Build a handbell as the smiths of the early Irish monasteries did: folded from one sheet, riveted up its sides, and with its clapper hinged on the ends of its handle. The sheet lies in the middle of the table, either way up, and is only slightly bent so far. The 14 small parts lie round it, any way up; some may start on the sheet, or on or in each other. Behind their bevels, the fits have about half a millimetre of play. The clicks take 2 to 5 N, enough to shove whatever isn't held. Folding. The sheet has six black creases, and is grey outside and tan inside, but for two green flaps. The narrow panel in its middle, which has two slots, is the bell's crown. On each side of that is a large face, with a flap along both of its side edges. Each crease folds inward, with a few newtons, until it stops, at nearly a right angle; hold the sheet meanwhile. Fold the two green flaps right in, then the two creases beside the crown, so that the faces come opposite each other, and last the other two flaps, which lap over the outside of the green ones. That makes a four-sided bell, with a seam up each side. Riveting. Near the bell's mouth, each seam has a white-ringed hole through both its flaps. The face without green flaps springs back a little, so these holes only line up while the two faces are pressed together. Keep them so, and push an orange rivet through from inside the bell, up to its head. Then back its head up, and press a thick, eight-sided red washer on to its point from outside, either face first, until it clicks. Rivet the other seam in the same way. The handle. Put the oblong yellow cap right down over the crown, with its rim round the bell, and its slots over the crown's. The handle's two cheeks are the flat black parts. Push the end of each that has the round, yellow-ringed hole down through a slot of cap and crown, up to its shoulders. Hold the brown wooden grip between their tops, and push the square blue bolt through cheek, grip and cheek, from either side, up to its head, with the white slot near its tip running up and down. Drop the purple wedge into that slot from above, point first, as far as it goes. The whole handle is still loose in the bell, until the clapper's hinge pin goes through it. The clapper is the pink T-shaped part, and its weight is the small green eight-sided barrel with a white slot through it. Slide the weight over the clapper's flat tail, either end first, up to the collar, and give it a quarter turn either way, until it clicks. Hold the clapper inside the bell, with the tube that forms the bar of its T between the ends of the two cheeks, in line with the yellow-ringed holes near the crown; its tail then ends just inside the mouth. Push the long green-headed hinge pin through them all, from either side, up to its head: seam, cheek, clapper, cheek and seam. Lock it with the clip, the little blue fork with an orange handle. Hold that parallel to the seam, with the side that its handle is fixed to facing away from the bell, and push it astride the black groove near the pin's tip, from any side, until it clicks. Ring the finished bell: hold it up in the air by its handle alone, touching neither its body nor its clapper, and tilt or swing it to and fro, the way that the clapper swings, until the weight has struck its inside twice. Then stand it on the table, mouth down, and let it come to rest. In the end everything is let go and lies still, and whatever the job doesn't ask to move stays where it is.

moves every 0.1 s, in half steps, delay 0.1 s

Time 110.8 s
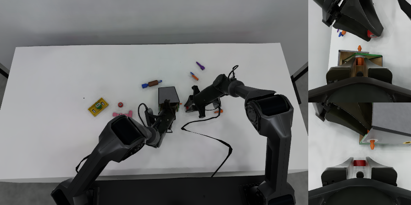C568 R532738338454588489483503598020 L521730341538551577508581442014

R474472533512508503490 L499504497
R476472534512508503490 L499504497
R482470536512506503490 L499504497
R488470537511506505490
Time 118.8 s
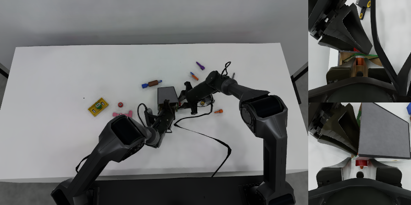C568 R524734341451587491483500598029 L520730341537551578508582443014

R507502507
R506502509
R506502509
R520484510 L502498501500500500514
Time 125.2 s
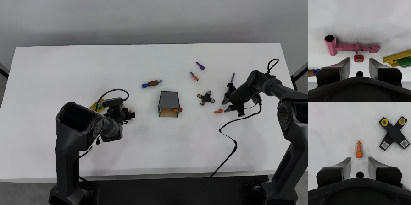C568 R575731337480598492479503598029 L458735336492572569401499490034

L494480520511496498500
L494480520511496498500
L494480520511496498500
L495482518510498499500
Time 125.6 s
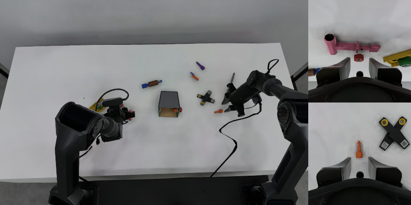C568 R575731337480598492479503598029 L458735337492571570401499490034

L499486513507498500500
L499490509
L500494504
L499496502
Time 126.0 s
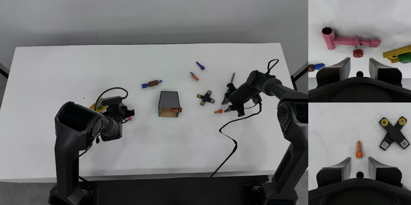C568 R575731337480598492479503598029 L457734339492569572401500489034

L499496502
hold
hold
hold
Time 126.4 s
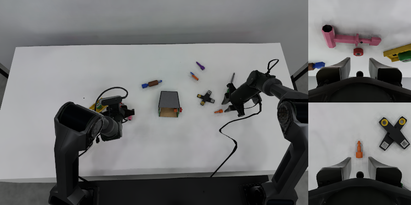C568 R575731337480598492479503598029 L457733339492569572401500489034

hold
R494522498 L502518516
R489544495502498501500 L504536531500498500500
R488550497 L502544530
R489544502 L500544522
R488528507 L500534512
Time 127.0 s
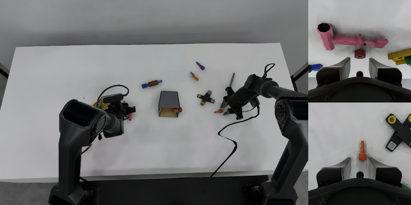C568 R575738335480598491479505598029 L458737344491568573401500488034

R488518507 L499526509
R488508504 L500518504
R491504503 L500512500
R491502503 L502510497
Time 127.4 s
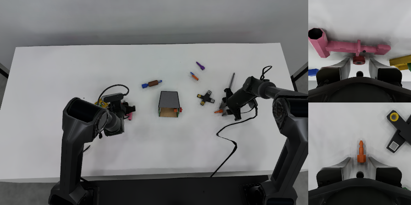C568 R574741336480598492479504598029 L457740345491568572401500487034

R491500503 L502508497
R490500501500498500471 L502508497498500499466
R490500501500498500471 L500508496498500499466
R492502502500498500486 L502506497498500499480
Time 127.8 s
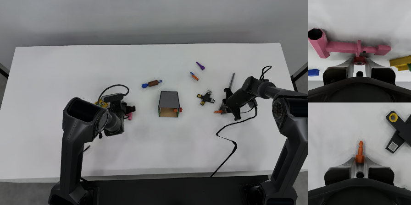C568 R574741336480598492479503598014 L457740345491568572401500487021

R496500502500500500487 L502506497500500500480
R499500502500500500487 L499506497497500501480
R499500502500500500487 L500506496
L500506496
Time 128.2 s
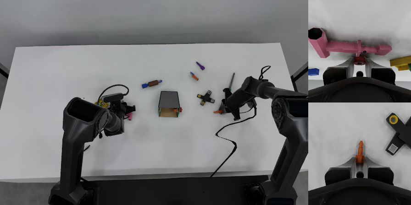C568 R573741336480598492478503597013 L457740346491568573401501487020

L500506496
L500506496
L500506496
R500478500 L502482494
R500454500 L503460495
R476446497507498500490 L499442490496498495490
R454442494517496499490 L494428491498492492490
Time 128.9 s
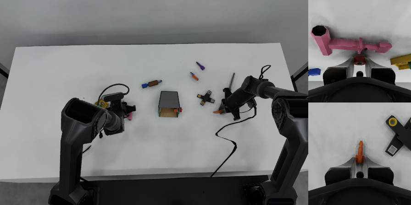C568 R572739336480598492478504598013 L458738345491570571401501487020

R434458481524494499490 L490442486495486485490
R425474473530494498490 L487462482493482481490
R424484475533494497490 L485476479491480477490
R449486486524496499490 L486484484494484484490
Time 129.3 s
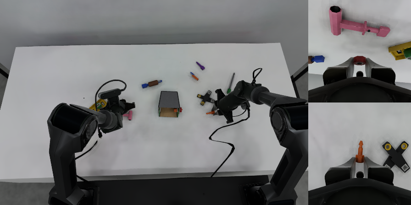C568 R559733331481598503473491596013 L458730342494574567402509481020

R455486481530498498490 L487484482493480481490
R452484471537496495490 L487482480492478478490
R456484472534496496490 L487482480492478478490
R456484479538494493490 L487484475490476475490
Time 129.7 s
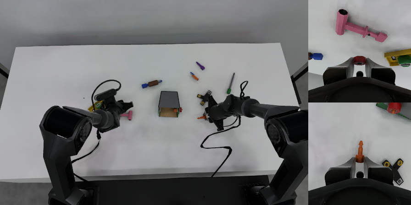C568 R550732325483597518469478593013 L458729339496579561406518471020

R458484485544494490490 L488484471487472472490
R456484495550494489490 L491482466484468469490
R455482504551494487490 L493482462484468469490
R455480519553496489490 L492484461483464468490
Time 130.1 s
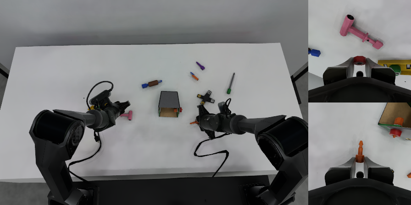C568 R543732323487592536464462585013 L457727335499584554414527457020

R455480526554494487490 L493486460482464469490
R454482527552494486490 L496486462482464469490
R452480526551494487490 L498486463482464469490
R451476521551494487490 L501488465479464470490
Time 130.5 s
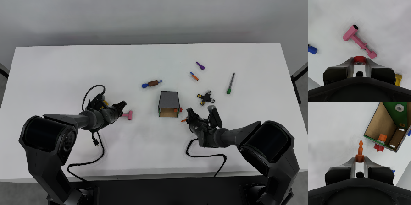C568 R534730325491580559458443570013 L458726329505589544428534439020

R449470520553494489490 L502490468479466470490
R454468516547494490490 L505492470478466472490
R463468510540496493490 L508492472477466473490
R480474509527498496490 L511492476477464473490
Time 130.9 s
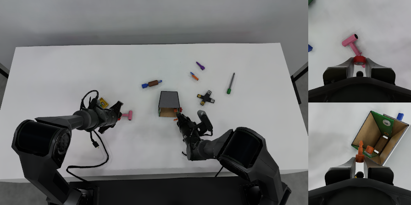C568 R526728327492564577451431553013 L459725323513593533447535423020

R492480509516500498490 L512492481476466475490
R498484511508500498490 L513490491477468476490
R501486510507500500490 L515490495476468475490
R501486510506500499490 L517494496475468477490
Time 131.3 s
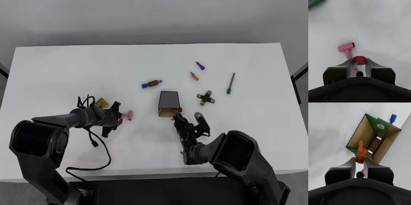C568 R524727327493558581449428548013 L462725320521595522467528410020

R502486508 L517498496472468477490
R500488507 L517500499470468476490
R500490504 L518500502470468476490
R500492504 L520502506469468478490
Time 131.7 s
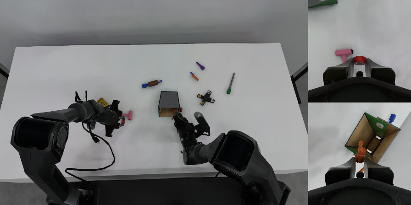C568 R524726327493557582448428546013 L465725319530595510485515402020

R500492504 L522502507468468479490
R501494503 L521502509466468478490
L521500509466470478490
L520500510466470478490
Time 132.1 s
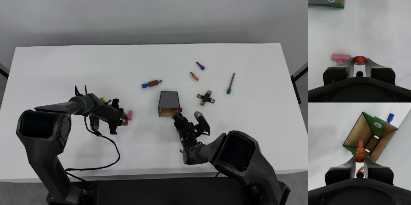C568 R524725327493557582449427546013 L468726320540591498502497400020

L519500512465470480490
L517500514464470479490
L516500512462472481490
L511498509475480487490
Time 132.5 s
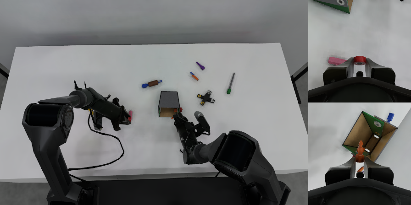C568 R524725328493557582449427546013 L471727322551585487515476404020

L511496509475480487490
L510496511469478485490
L511496512464476482490
L511494512462476481490
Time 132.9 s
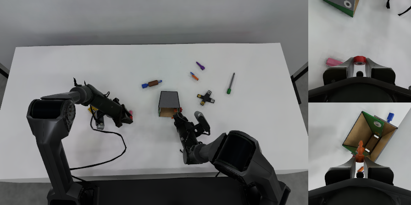C568 R524725328493557582449427546013 L473728324560577478523456413020

L508492510468480484490
L506492509473484487490
L503492507484488492490
L501492506491492496490
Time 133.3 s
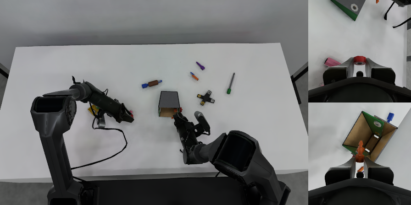C568 R524725328493557582449427546013 L473729325567569472526443422020

L502492504497494498490
L501492506
L501492506
L501492503
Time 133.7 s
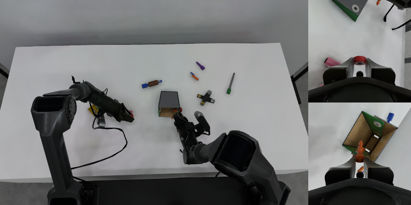C568 R524725328493557582449427546013 L474729325568568472527441424020

L501494503
L501494503
L500496500
hold
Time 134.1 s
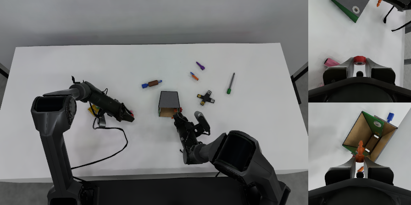C568 R524725328493557582449427546013 L474728325569567472528440425020

hold
hold
hold
hold
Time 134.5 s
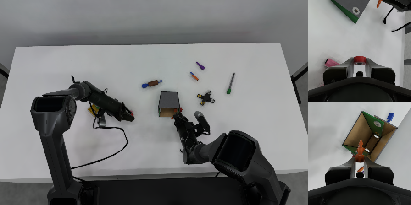C568 R524725328493557582449427546013 L474728326569567473528441425020

hold
R514476504 L507490504506506499490
R530450509501502503490 L514478511511512498490
R528456508 L511478512511512498490
R535464520496504507490 L520488517515516495490
R539468532494504513490 L522502521519518496490
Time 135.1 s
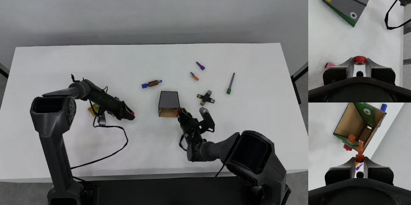C568 R528717330493555583452425546013 L475725327569567473525442422020

R546464544493506519490 L527508525522522495490
R528476530493504515490 L521512516514518497490
R523478534495506516490 L524514518517518496490
R525474542496510521490 L528518520519520496490
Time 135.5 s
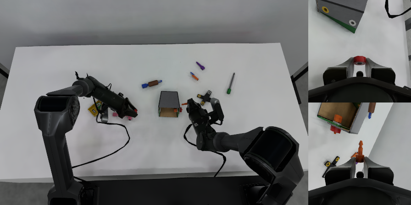C568 R535711337493556583461422549013 L478725330568568473517450415020

R527468551497512524490 L528518523520522494490
R491460544502514527490 L533520526523522494490
R451456532505514529490 L538520527524524492490
R439462520504514527490 L535518523523522494490
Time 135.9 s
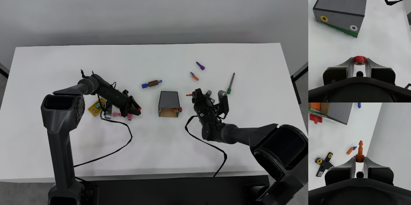C568 R538706345493555583476418552013 L482728333568568473506458409020

R427474498501512524490 L536518521520520494490
R422488481497508519490 L538518519520520494490
R412492470496506517490 L539520520522520492490
R436498478498504511490 L529516514517514496490
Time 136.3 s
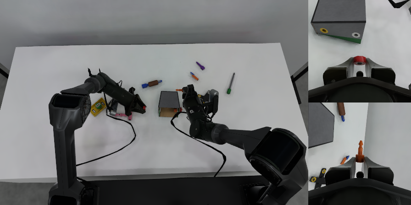C568 R527700345492553585491415552013 L487730335567569473494468406020

R440506471497506508490 L532512509514510497490
R438512463495506508490 L537510509511508498490
R430516453494506510490 L545512512513508499490
R446514463496504507490 L536510511510506499490
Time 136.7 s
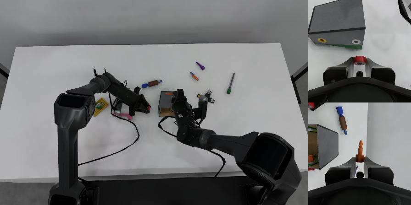C568 R517701340492554584499416554013 L492731335568568472488473405020

R459534464497504505490 L522510510507504500490
R467554462495506504490 L510508511506502502490
R469566459496508507490 L505508510506500502490
R486574467497504505490 L503508509506500502490
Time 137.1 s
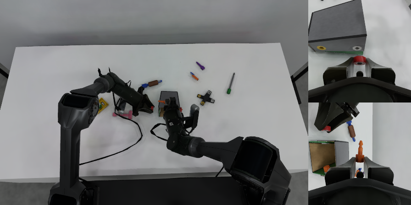C568 R510708332493556582504418557013 L495731335567568472486474404020

R501574479 L503508509506500502490
R513568487 L505506508
R515560491500498500490 L504504505
R509540494 L503502502
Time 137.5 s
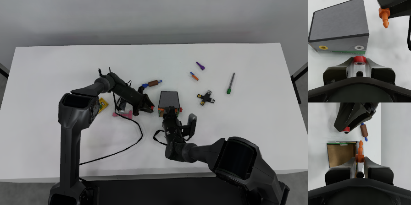C568 R511718330493557582506418557013 L495732336567569473486476404020

R509534494
R509530494499498502490
R512532493
R510528495
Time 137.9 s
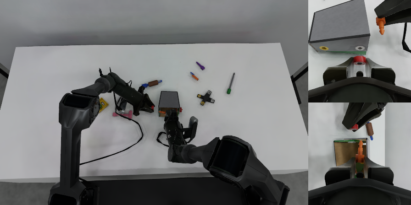C568 R512723329492557582507419558013 L496732337567570474486477404020

R509526497
R509524497
R508524495498498499490
R509524494
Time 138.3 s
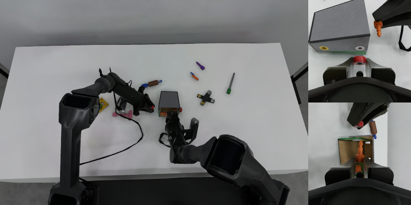C568 R514726328492557581507419558013 L496732337567570474486477404020

R508520495
R505514496
R504510498
R504508498
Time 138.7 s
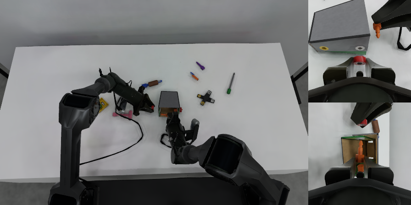C568 R514727328491558581507419559013 L496732337567570474486477404020

R504508498
R504508498
R504508498
R503506499
hold
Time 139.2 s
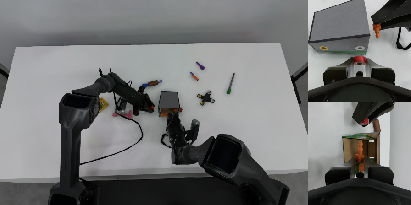C568 R515728328491558581506419559013 L496732337567570474486477404020

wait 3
L498500499
L498498499501498498490
hold
hold
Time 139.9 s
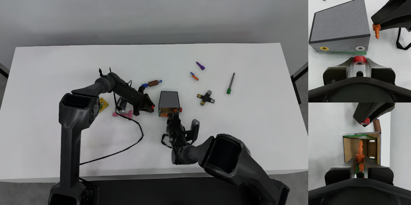C568 R515728328491558581506419559013 L496732337567569474486477404020

L499498497
L504498498
L507498500
L510498499
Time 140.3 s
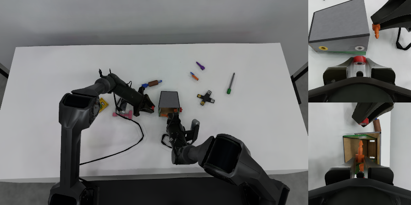C568 R515728328491558581506419559013 L496732336568569474487477404020

L510498499
L511498498
L513498499
L516498498
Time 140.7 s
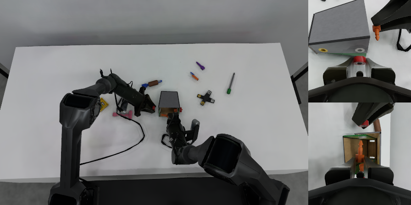C568 R515728328491558581506419559013 L497732336568569475487477404020

L521496497
L524496496
R499506516 L518496497
R499514531499498502490 L512498500
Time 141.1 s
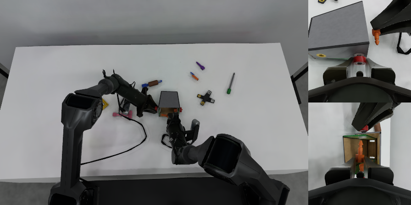C568 R515729328491558581506419559013 L500732335567569474486478404020

R498516539 L505498503
R494514539 L503498502
R491510530 L503498502
R490508520 L503498502
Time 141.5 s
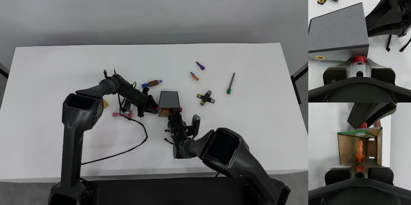C568 R516731334491558581506419558013 L501732335567569474486478404020

R489506510 L503498502
R490504505 L502498501
R490502501
R490502501
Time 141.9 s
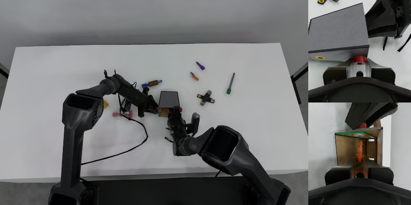C568 R516732336491558581506419558013 L501732335567569474487477404020

R487502499
R484502499
R482500498
R483502496
R485502497
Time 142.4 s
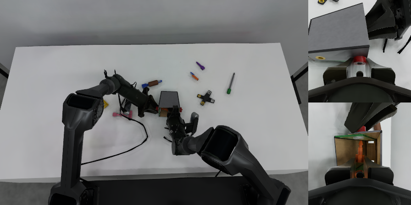C568 R515732336490558581507419558013 L501732335567569474487477404020

R485502497
R481502497
R479502496
R472500496
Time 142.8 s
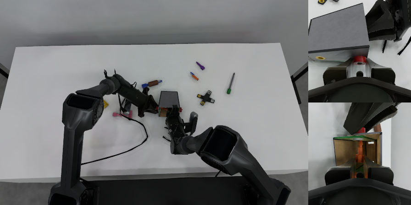C568 R514732337492558581507419558013 L501732335567569474487477404020

R467498496
R466498494
R462496492500492500490
R458496492500492500490 L504498498
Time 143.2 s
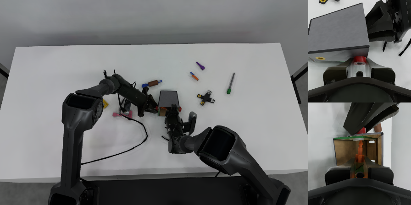C568 R514733338494558581508419558013 L500732336568569475488477403020

R455494492500490500490 L504498498
R458494492499490502490 L505498496
R460494488499490502490 L505498496
R460494488499488502490 L506498494
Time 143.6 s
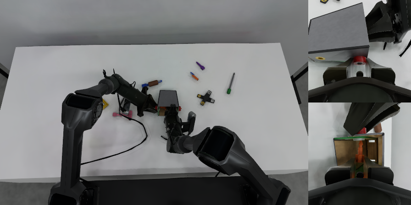C568 R513733338495558581508419558013 L500732336567570476488478403020

R460494488499488502490 L506498494
R460494488499488502490 L505498496
R462494490499490502490 L505498496
R464494489499490502490 L508498495
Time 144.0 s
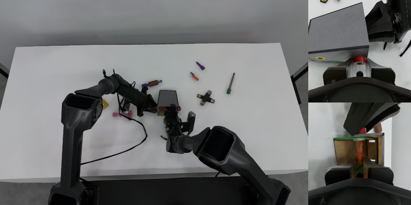C568 R513733338495558581508419558013 L500732336567570476488478403020

R467494488501490503490 L508498495
R467494488501488503490 L508498495
R467494488501488503490 L508498495
R467494488501488503490 L507498497
